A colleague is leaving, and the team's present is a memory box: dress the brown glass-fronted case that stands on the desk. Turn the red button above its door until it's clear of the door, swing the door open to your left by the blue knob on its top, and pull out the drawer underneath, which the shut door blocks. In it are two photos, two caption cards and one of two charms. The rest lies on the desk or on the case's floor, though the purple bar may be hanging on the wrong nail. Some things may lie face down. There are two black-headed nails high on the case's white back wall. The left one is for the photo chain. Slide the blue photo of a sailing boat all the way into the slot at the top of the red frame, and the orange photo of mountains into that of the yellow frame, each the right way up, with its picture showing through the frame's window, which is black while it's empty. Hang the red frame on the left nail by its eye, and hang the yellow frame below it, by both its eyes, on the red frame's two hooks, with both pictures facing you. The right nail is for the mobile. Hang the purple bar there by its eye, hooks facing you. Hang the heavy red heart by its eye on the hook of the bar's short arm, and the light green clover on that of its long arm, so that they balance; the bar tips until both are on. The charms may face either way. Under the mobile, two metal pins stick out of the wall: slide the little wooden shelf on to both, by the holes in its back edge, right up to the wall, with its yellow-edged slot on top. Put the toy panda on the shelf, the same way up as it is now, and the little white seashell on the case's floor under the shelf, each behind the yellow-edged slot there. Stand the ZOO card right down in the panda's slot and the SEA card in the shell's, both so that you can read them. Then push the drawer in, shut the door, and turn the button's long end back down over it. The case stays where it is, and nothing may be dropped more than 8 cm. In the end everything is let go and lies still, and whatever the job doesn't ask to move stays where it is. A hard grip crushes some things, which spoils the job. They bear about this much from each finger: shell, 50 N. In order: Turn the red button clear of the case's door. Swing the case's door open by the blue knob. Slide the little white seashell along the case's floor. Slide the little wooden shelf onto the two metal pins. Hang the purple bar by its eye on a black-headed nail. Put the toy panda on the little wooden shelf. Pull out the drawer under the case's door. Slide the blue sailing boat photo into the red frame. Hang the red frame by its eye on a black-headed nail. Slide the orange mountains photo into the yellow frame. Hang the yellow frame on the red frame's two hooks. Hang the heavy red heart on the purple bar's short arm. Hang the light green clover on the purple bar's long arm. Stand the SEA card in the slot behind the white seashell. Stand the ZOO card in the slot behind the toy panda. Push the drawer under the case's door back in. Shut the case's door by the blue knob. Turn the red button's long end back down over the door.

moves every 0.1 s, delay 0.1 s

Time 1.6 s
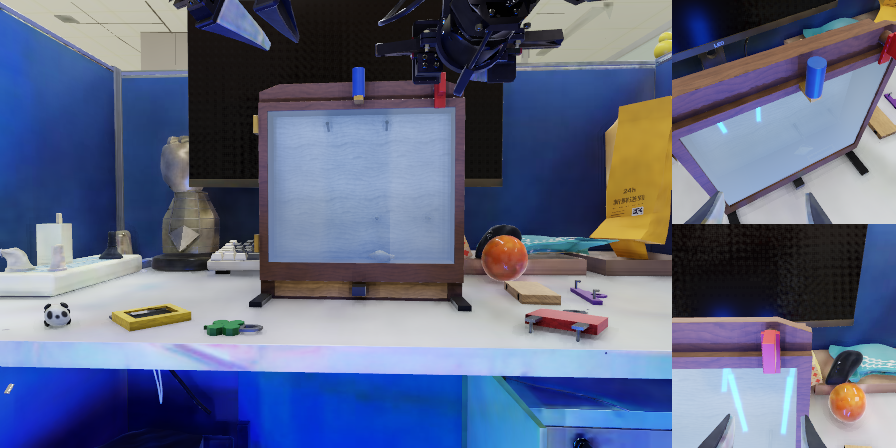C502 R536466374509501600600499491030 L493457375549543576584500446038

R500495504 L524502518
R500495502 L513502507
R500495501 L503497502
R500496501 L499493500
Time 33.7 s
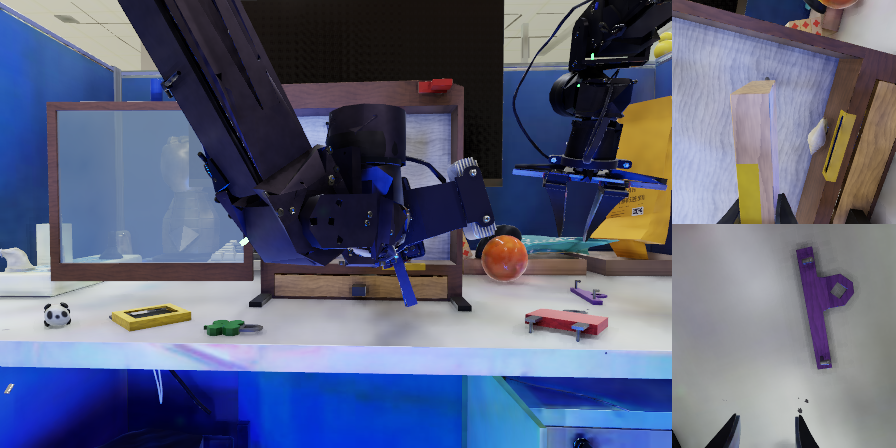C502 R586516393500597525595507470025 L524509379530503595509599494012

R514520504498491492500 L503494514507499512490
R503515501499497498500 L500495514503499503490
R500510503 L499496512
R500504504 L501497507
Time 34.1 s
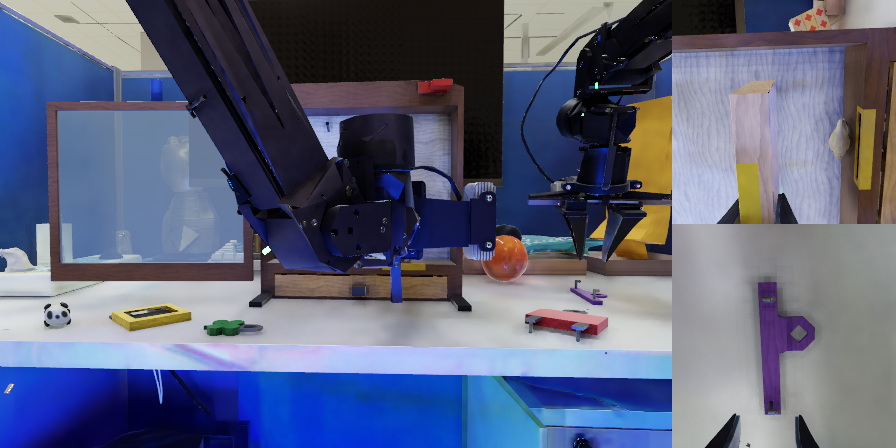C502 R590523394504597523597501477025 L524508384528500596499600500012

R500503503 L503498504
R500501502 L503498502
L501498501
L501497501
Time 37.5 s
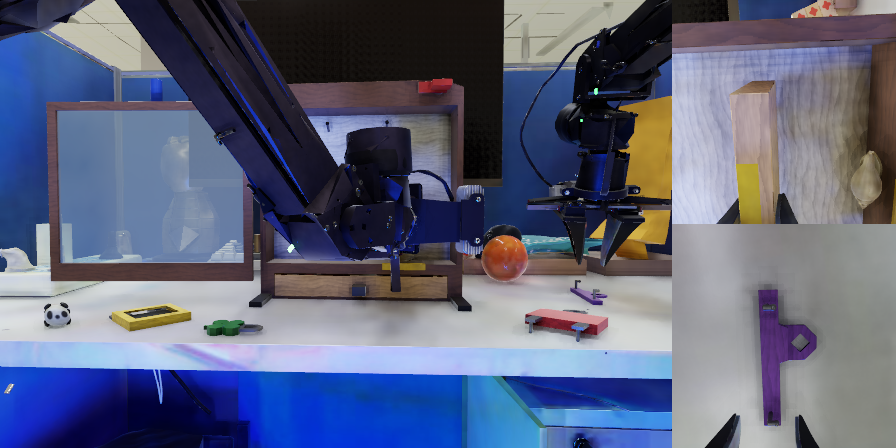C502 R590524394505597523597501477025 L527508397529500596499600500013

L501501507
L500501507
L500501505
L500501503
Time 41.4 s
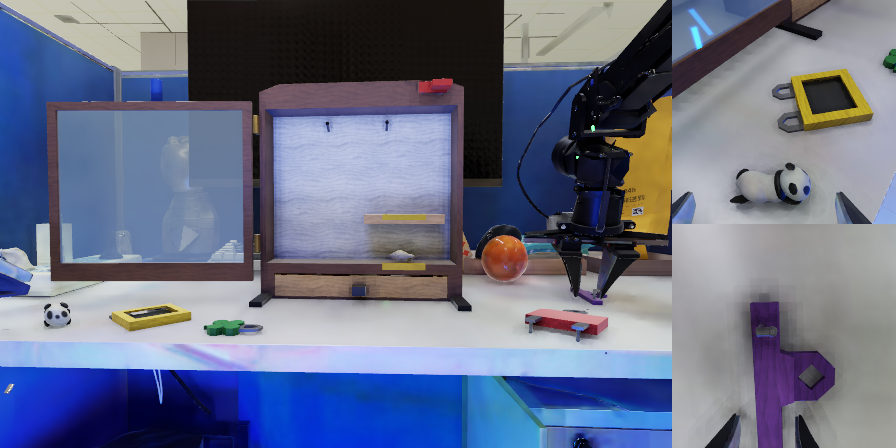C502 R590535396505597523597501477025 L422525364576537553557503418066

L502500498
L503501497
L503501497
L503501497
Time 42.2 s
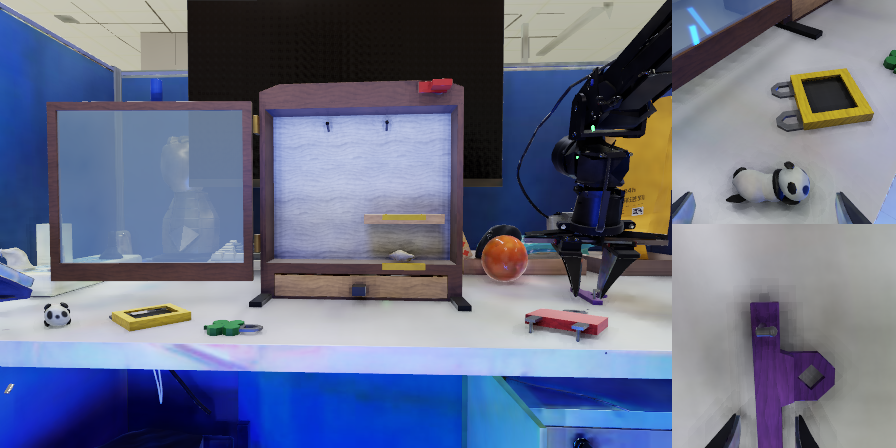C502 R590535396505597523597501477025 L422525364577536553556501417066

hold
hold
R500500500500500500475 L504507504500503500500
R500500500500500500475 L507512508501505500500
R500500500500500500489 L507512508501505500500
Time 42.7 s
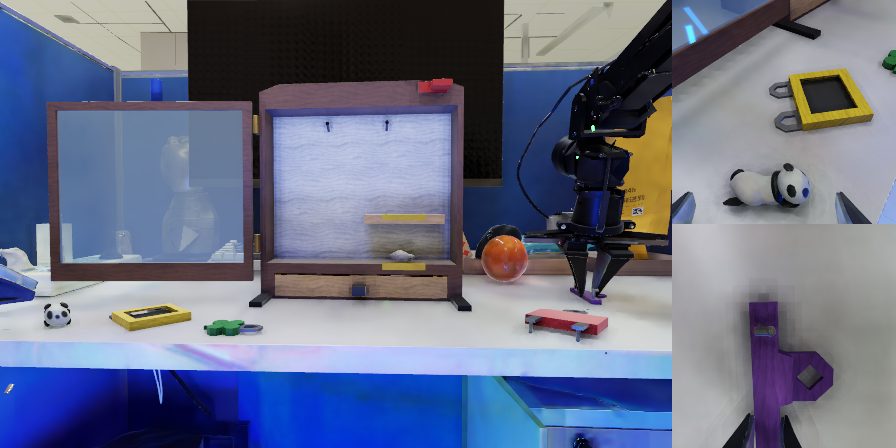C502 R590535396505597523597501477011 L424528365579536550554499416066

R500500500500500500490 L506509506501504500500
R500500500500500500490 L505507505501503501500
L504507504
L503506505501502501500
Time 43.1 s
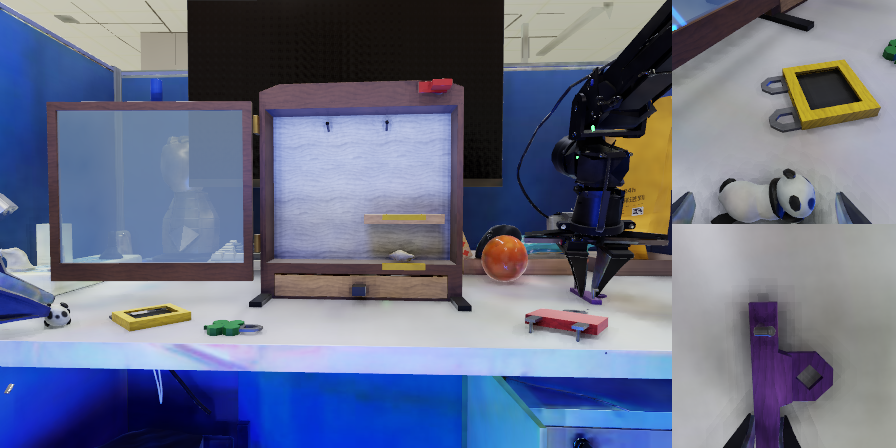C502 R590535396505597523597501477011 L426531367581536547550499414066

L502504504
L502504503
L503504503
L504506504
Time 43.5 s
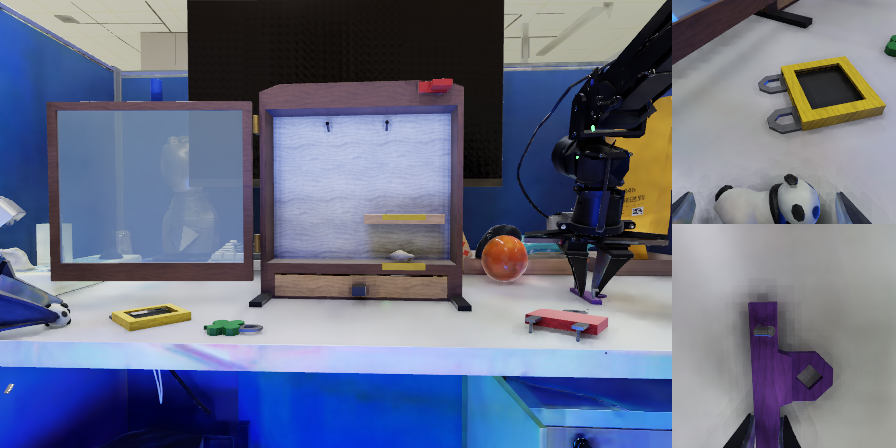C502 R590535396505597523597501477011 L427532368582536546549500413066

L502504503
L499502502
L498501501
L498502501
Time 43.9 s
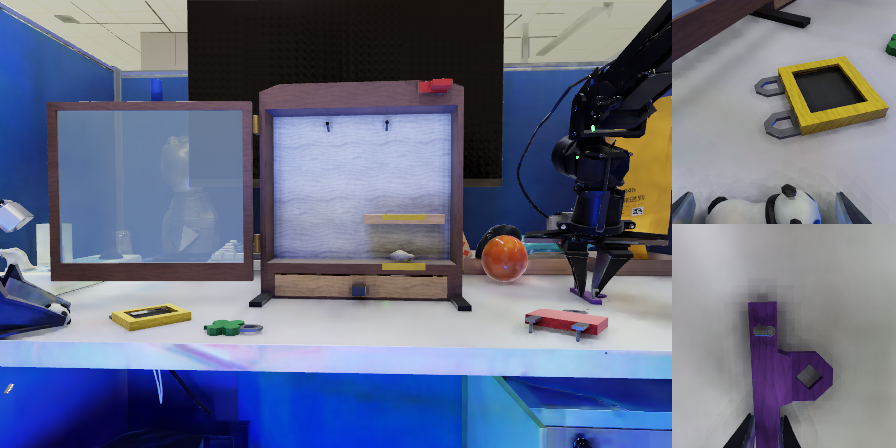C502 R590535396505597523597501477011 L428533368582535545548501412066

L498502501
L498501501
L498501501
hold
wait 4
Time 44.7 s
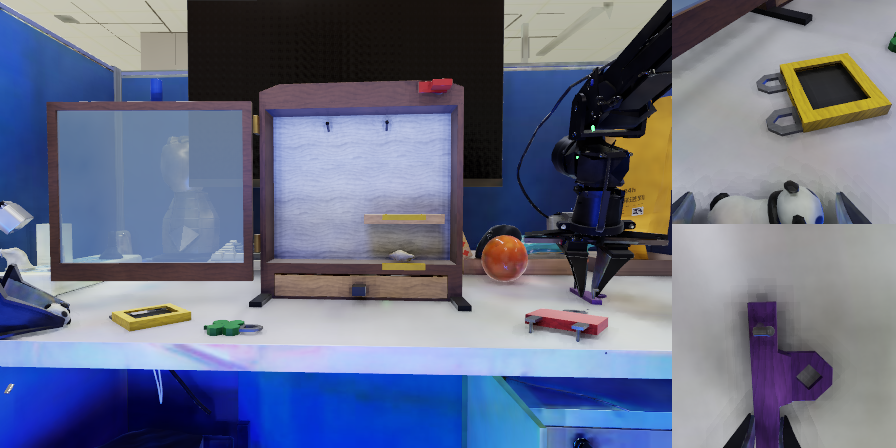C502 R590535396505597523597501477011 L428533368581536546549501413066

R500486500 L500500500500500500460
R500473500 L500500500500500500460
R496464498502497498490 L500500500500500500460
R492464493502493496490 L500500500500500500460
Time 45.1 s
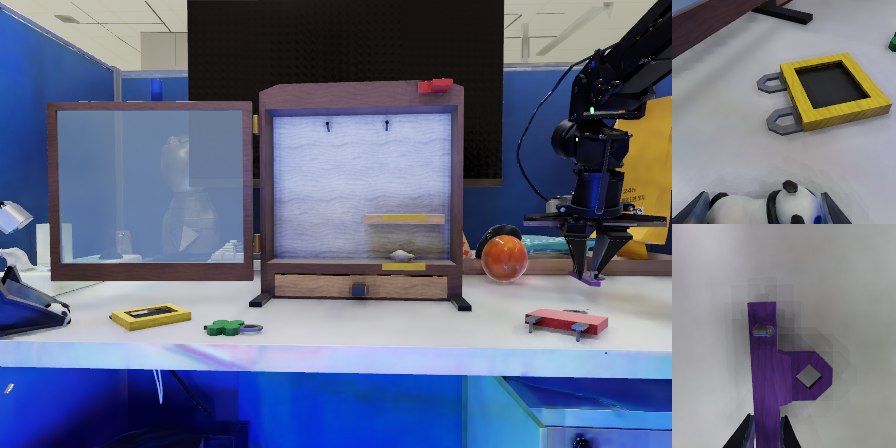C502 R590526396505597525597500477011 L428533368581536546549501413052

R483458490506484491490 L500500500500500500460
R476452488510477486490
R472454488514473483490
R473458488516471482490
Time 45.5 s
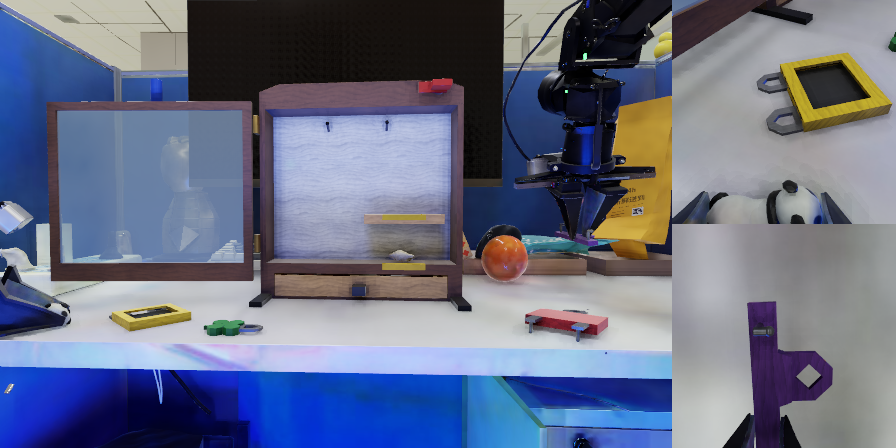C502 R581510390512593536599487501011 L428533368581536546549501413052

R474464486517471480490
R473467485519470478490
R471471486521469475490
R467472488522469473490
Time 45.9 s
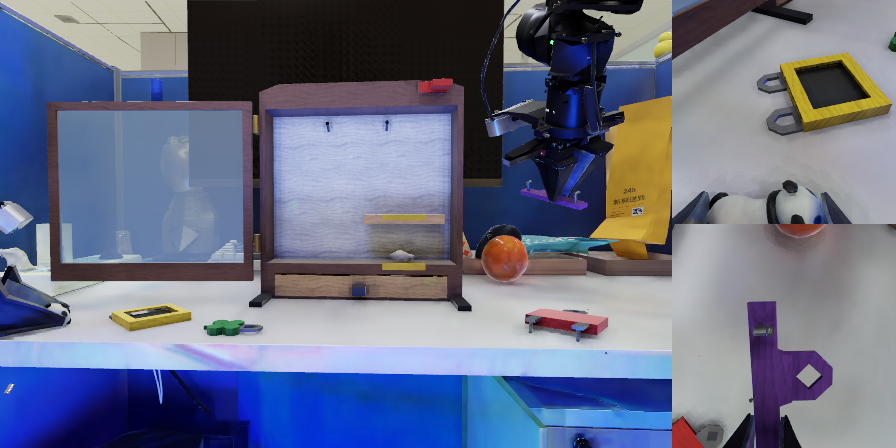C502 R570500381516579559585458533011 L428533368581536546549501413052

R464473493525470470490
R463473497527471469490
R458470503528473468490
R454467507530476468490
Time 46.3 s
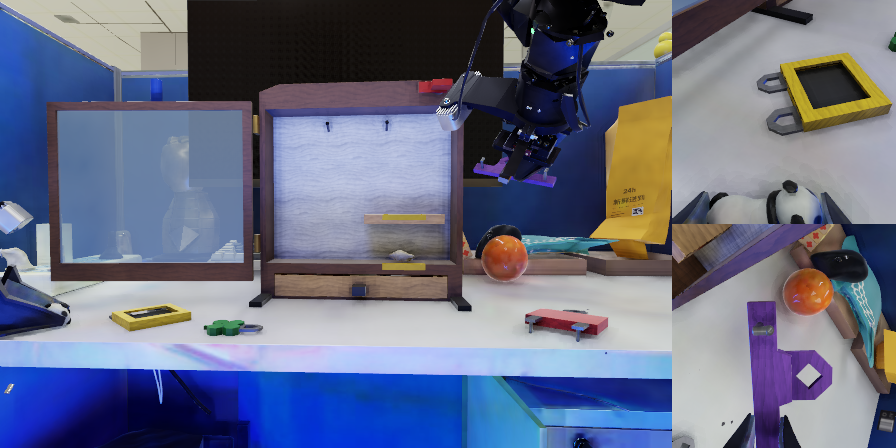C502 R555493378513551585545421541011 L428533368581536546549501413052

R449466512530481470490
R448465514530485472490
R447471516528489476490
R447476515527492478490
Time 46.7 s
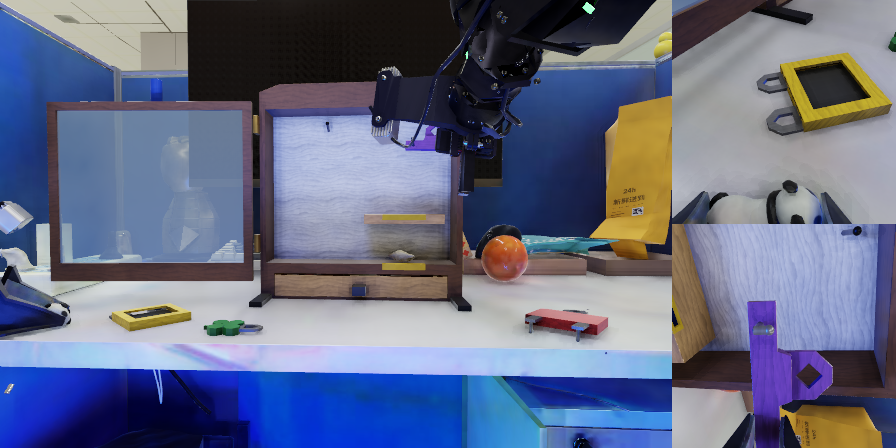C502 R534484382503516599505401516011 L428533368581536546549501413052

R469482516518496487490
R492484516509499495490
R503488515504501499490
R500495512
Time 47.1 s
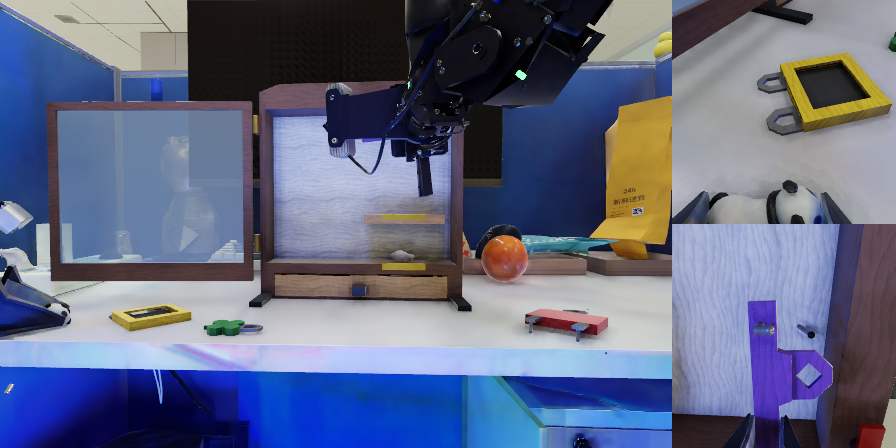C502 R527479388501501600493400501011 L428533368581536546549501413052

R497499508
R498499506
R499499504
R498499502
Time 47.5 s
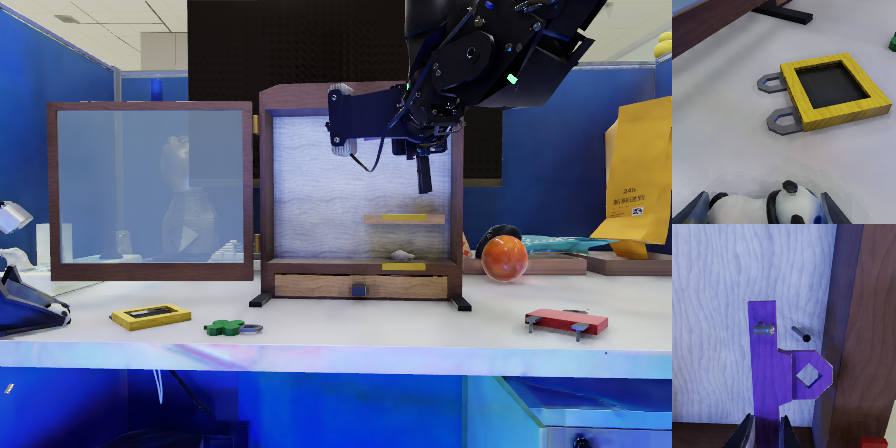C502 R527479390501501600493400501011 L428533368581536546549501413052

R498499501
R499499502
R499499501
R499498501
R500498500
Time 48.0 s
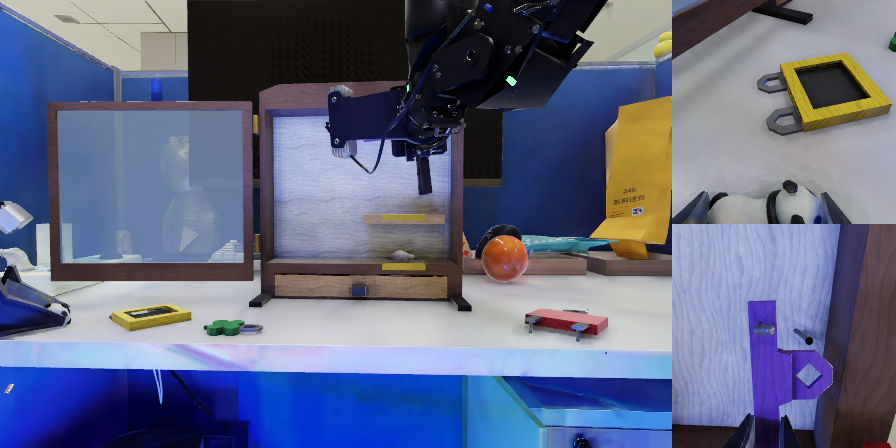C502 R527479390500501600492400501011 L428533368581536546549501413052

hold
hold
hold
hold
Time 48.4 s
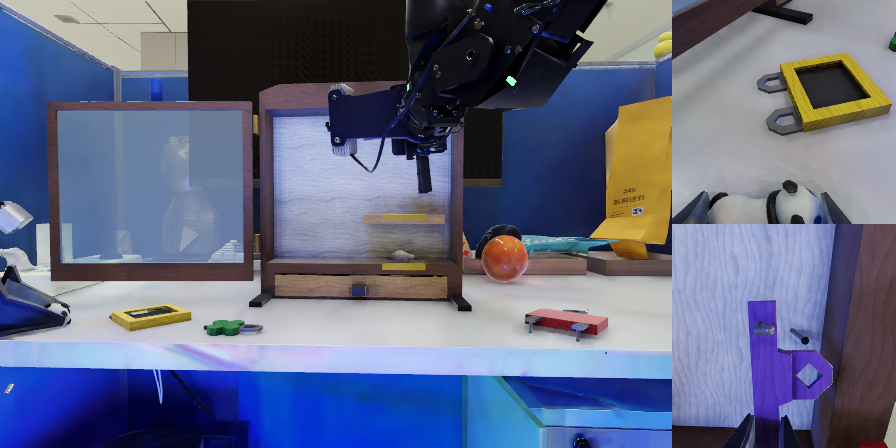C502 R527479391500501600493400501011 L428533368581536546549501413052

R501500507
R501499512
R501500513
R500501508
R500502507
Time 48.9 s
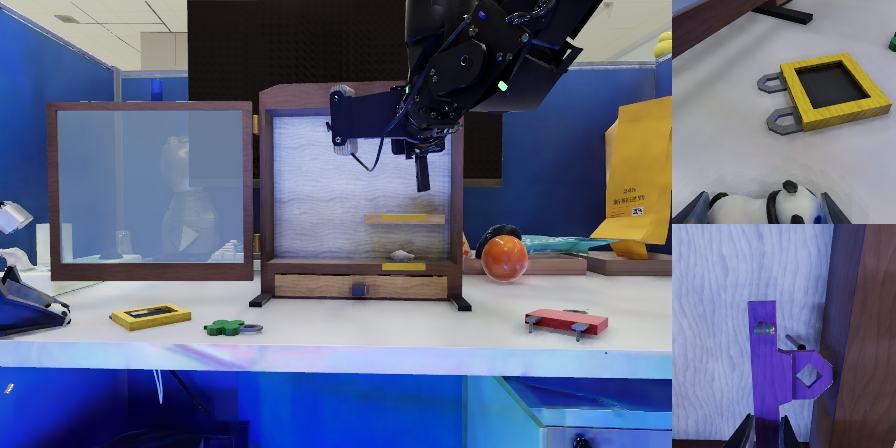C502 R528478395501500600493400500011 L428533368581536546549501413052

R499501507
R500501508
R501501508
R500501508
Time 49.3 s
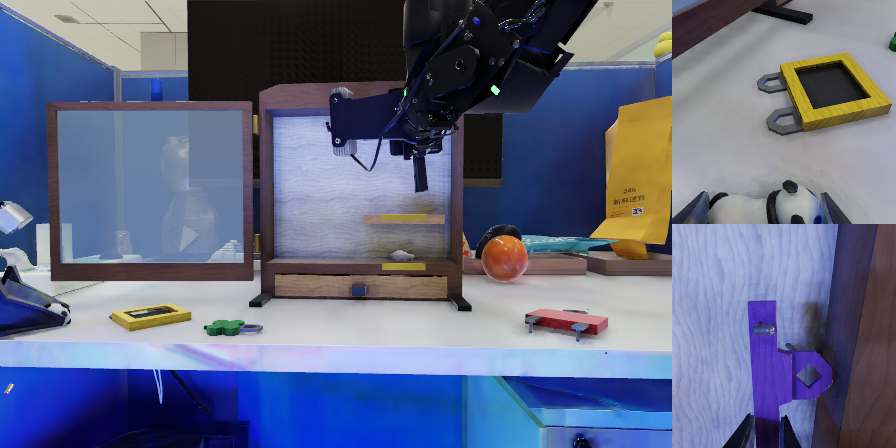C502 R527478397500500600493400500011 L428533368581536546549501413052

R499501506
R500502503
R499502501
hold
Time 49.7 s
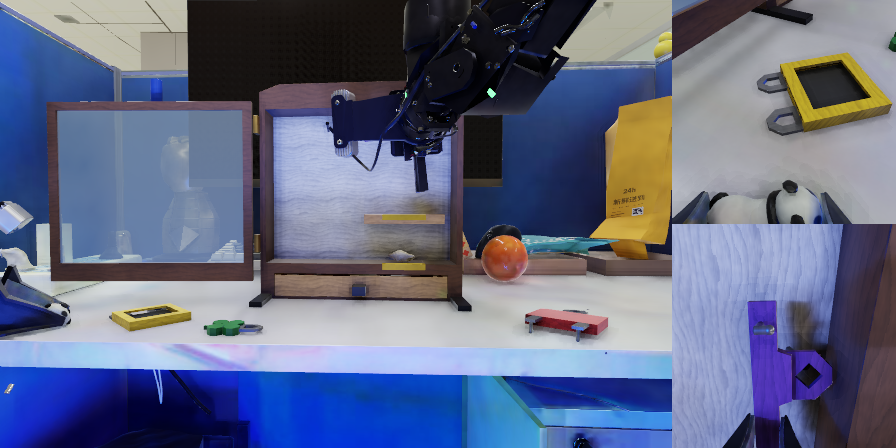C502 R527478399500500600493400500011 L428533368581536546549501413052

hold
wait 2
R501500503
R501500506
R500500507
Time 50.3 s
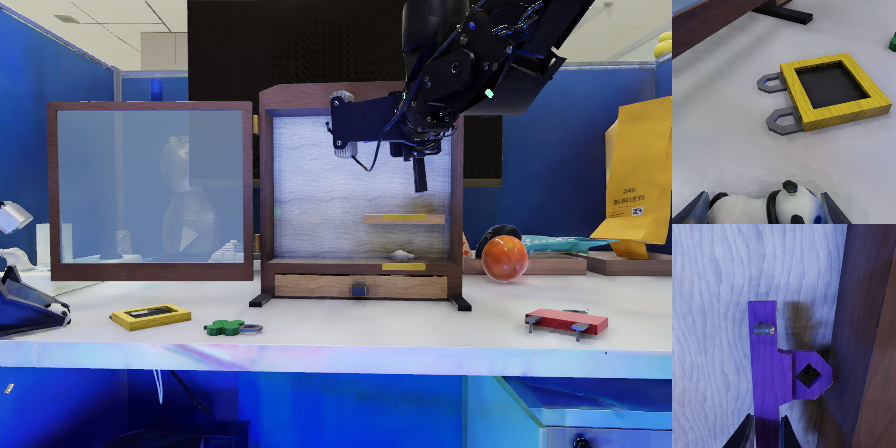C502 R527478400500501600493400501011 L428533368581536546549501413052

R501501506
R501502505
R500504505
R500505506
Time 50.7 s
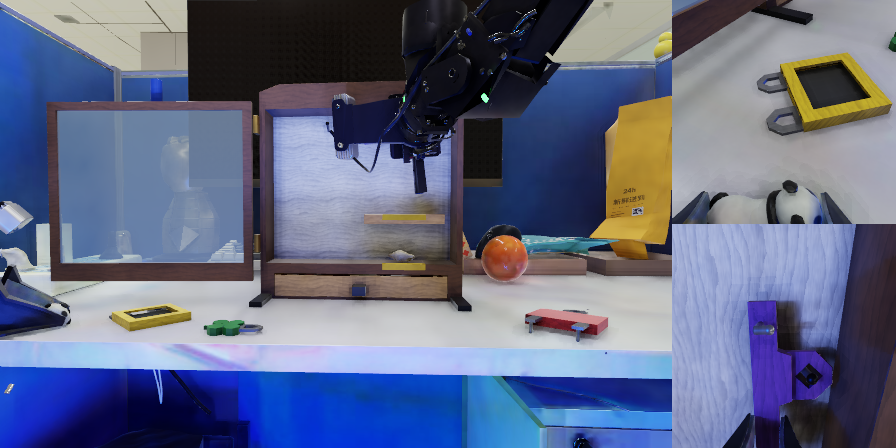C502 R528479402501501600492400501011 L428533368581536546549501413052

R500503505
R500500503
hold
hold
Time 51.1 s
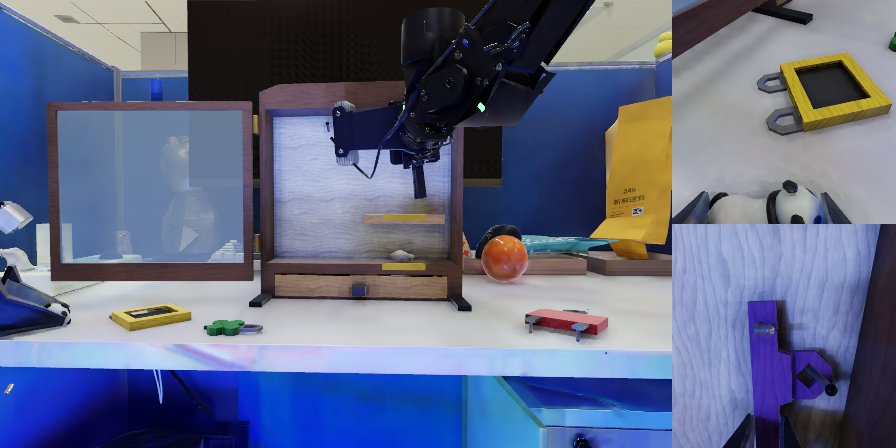C502 R528480404500501600492400501011 L428533368581536546549501413052

hold
R500499500501500501520 L500485500
R500499500501500501520 L500470500
R500499500501500501514 L512467502498500502490
L525474503494501504490
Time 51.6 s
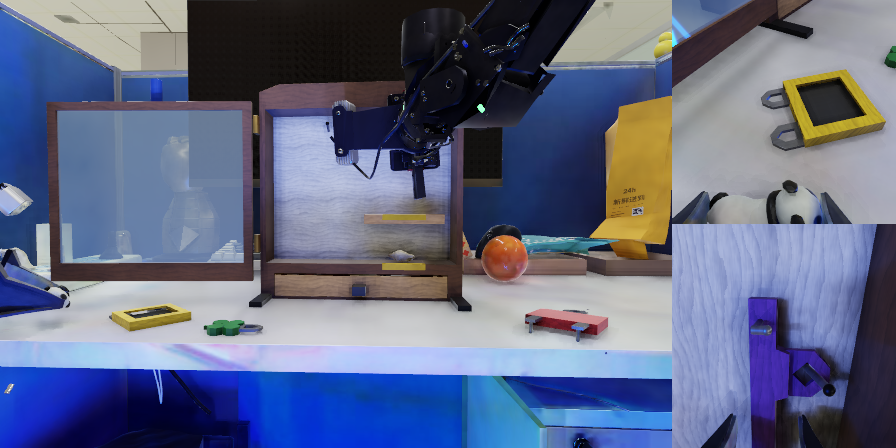C502 R528480404500500600493400500029 L428525369580537546549502413052

R500501489 L545488506489500508490
R499501479 L556496509486499511490
R500498465500499502500 L561497512488496512490
R503494456501499504500 L559496512490492513490
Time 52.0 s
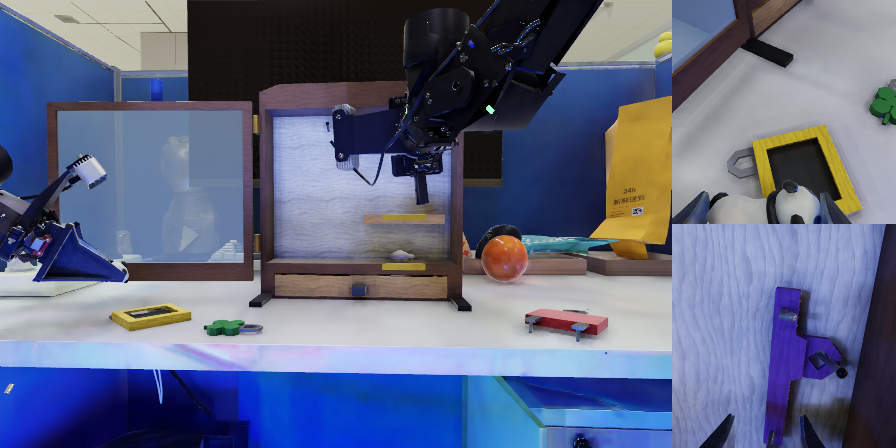C502 R527482396499502600493400502029 L449523371575554538548495412052

R517499453497492520500 L557490514493489512490
R529505453494486535500 L556487515496486511490
R535509455491484545500 L555483515500483508490
R532512454488484548500 L555479515502481506490
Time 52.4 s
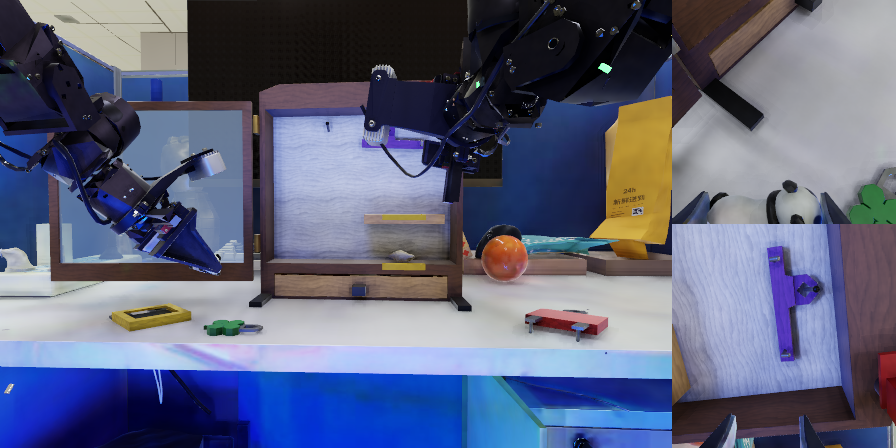C502 R538484378485506599528404510029 L473521375559568543560499420052

R529513452486485549500 L554474517505479503490
R530513451485486549500 L553472517508478501490
R530511452484488550500 L552474515509476498490
R530509452483489550500 L552472514510475496490
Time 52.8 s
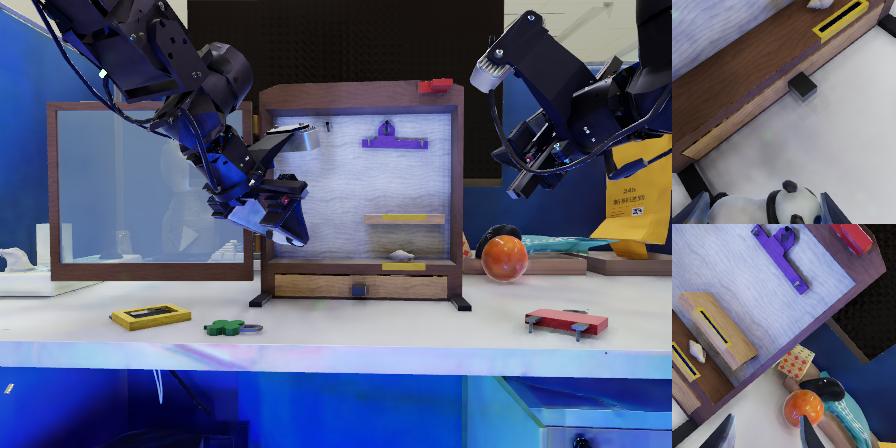C502 R551489359465507593575442532029 L496512380544566561577507437052

R525506460485491542500 L552470513513472492490
R519504467488492534500 L551469512515470490490
R514502476491495525500 L551473510519466486490
R510501482493496519500 L550476508522462483490
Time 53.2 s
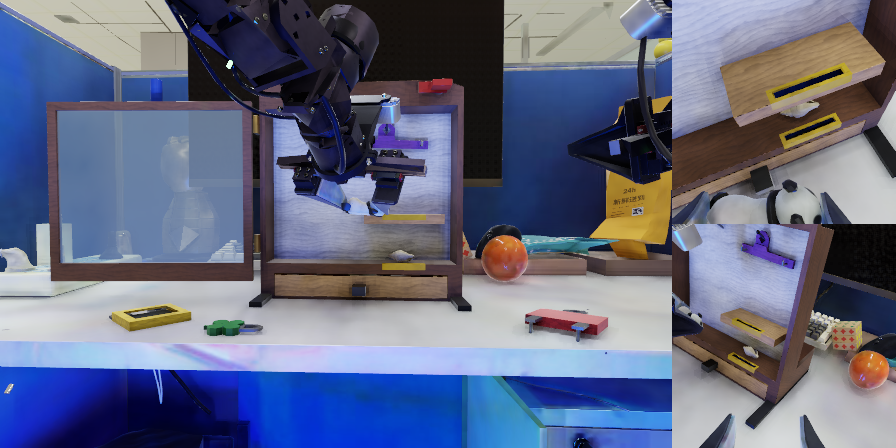C502 R561491346456502590589486544029 L519502383525549584594508468052

R506500488495497513500 L528486511515474487490
R504501491496498509500 L505492515506488493490
R502502495498499504500 L490491521503494497490
R500502497 L492493516502496499490
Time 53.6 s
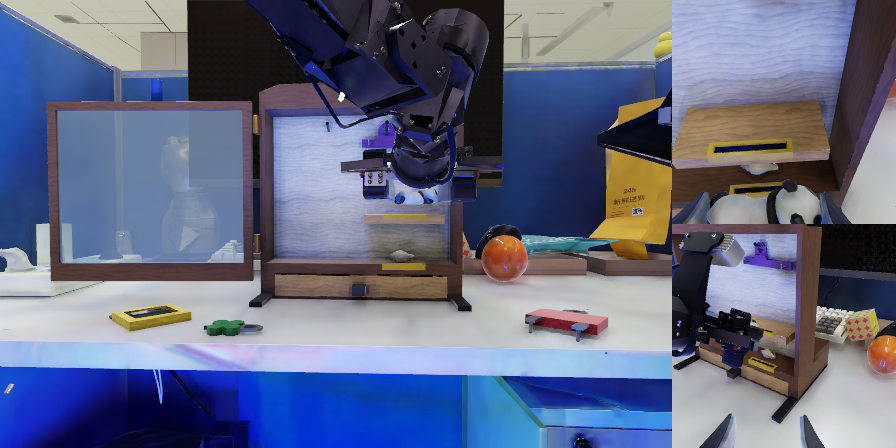C502 R562490342453499588588499547029 L526500388511536593599500489052

R500502499 L499498506
R500503499 L502498502
R500503499 L501496502
R500503499 L500496501
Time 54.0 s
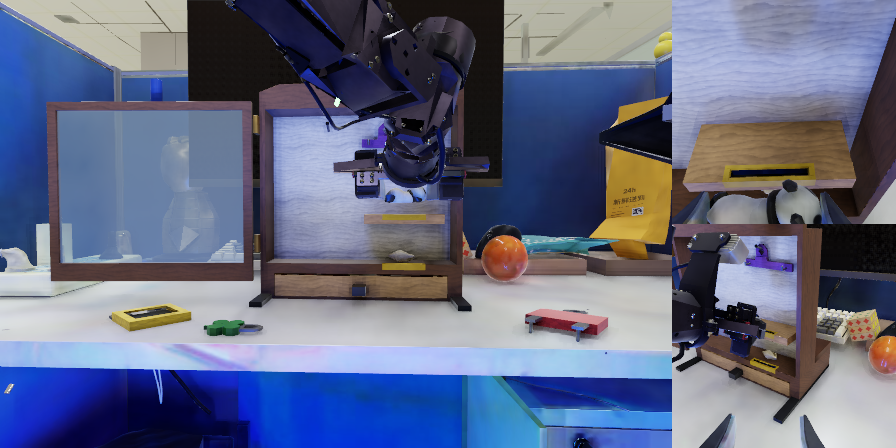C502 R562490342453499588588499547029 L526500389510536593599500489052

R500503499 L500497501
R500502500 L499497501
L499497501
L499496501
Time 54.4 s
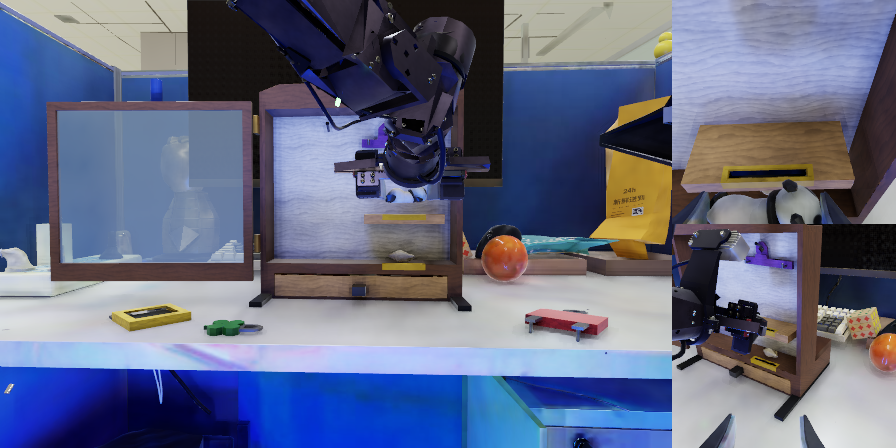C502 R562491342453500588588500547029 L526500389510536593599500489052

L499496501
L500497500
L499497500
L500497500
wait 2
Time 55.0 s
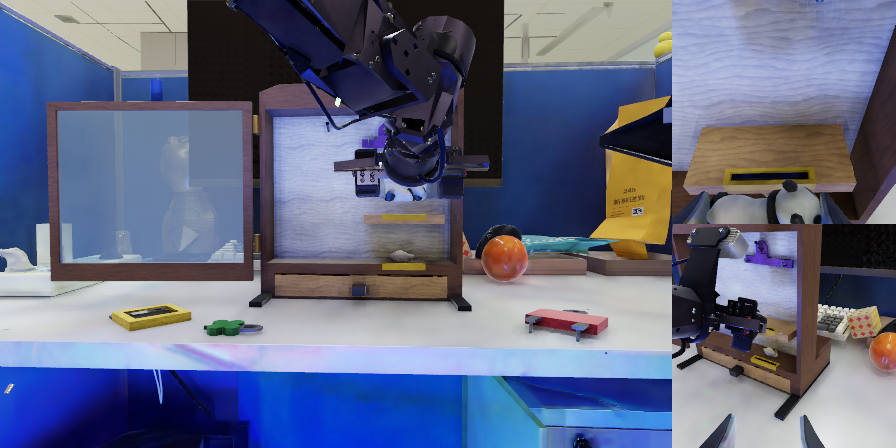C502 R562491342453500588588500547029 L526500390509535593600500490051

hold
hold
L501502512
L501504522
L500508521
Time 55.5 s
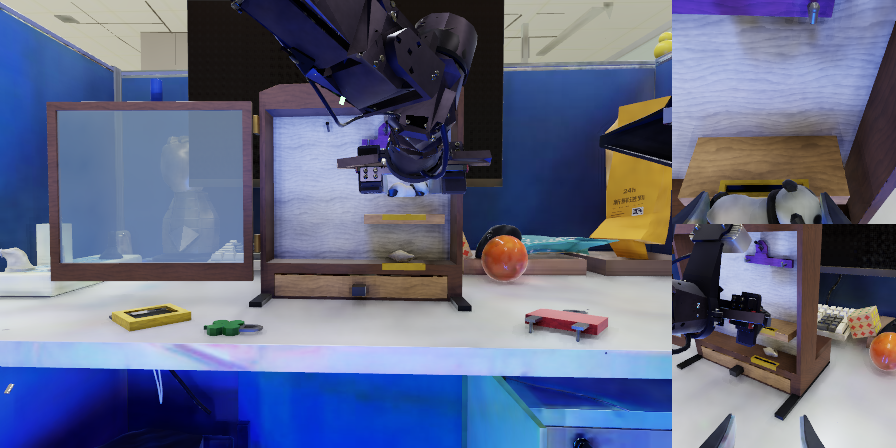C502 R562491342453500588588500547029 L528498393510534594599498490051

L498511518
L500508515
L503507513
L501507511
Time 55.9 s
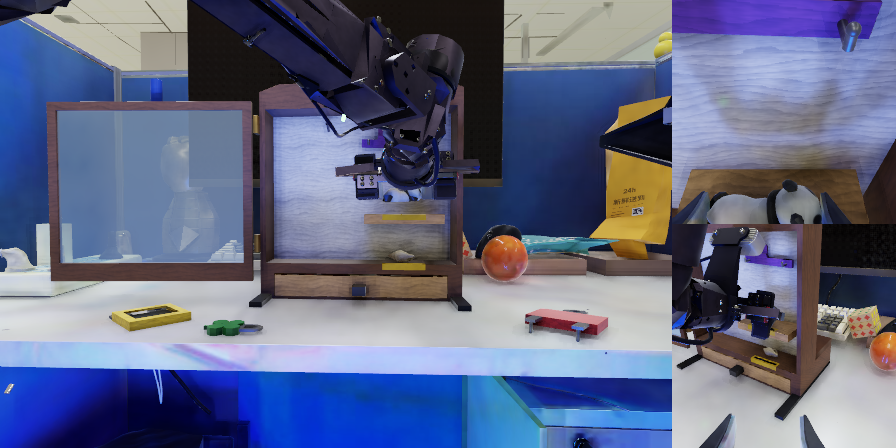C502 R562491342453500588588500547029 L527500400509534594600498491051

L500507509
L501506507
L501508505
L501511503
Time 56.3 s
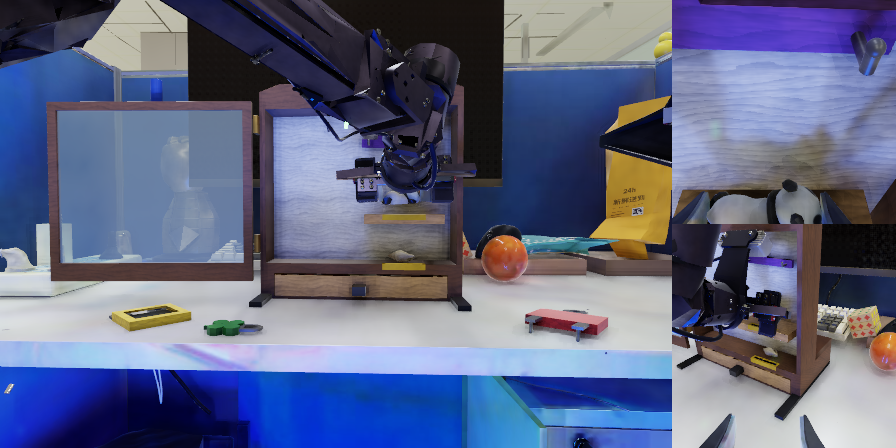C502 R562491342453500588588500547029 L527501403509534593600499491051

L501512503
L501508503
L500504502
L500501502
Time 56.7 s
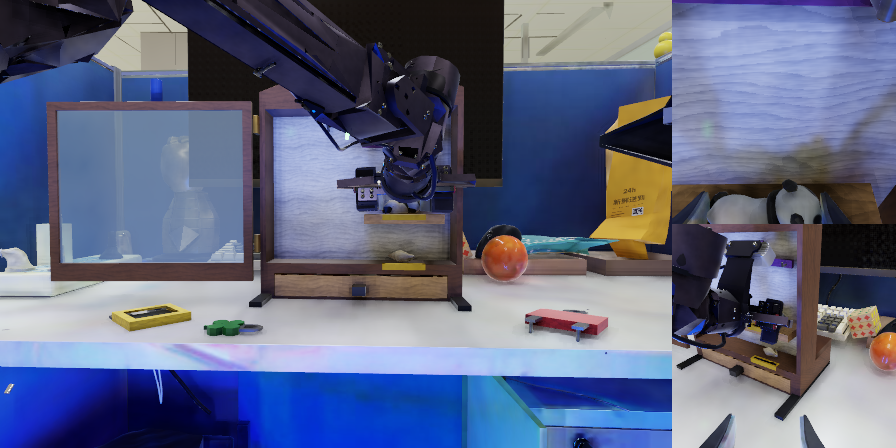C502 R562491342453500588588500547029 L527504404509535593600499491051

L501502501
L501502501
L501502501
L500503501
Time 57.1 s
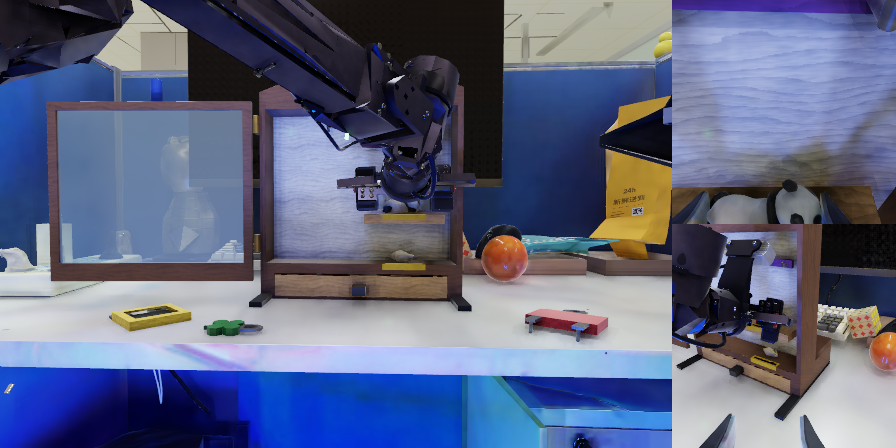C502 R562491342453500588588500547029 L527504404509535593600499490051

L500502500
hold
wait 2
L500501500500500500518
L500501500500500500518
